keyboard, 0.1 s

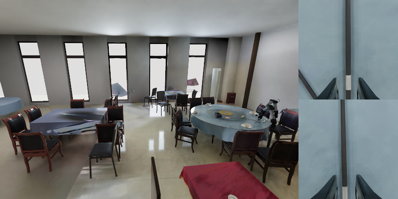R 2704 1266 3180, -21 90 37, 85 -1 52, 22. L 2533 1265 2974, -22 96 20, 68 1 74, 23. Camera 1235, 0 25 97, 100 0 0

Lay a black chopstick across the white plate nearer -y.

R> a1 f1 x1 L> f2 s1 x1
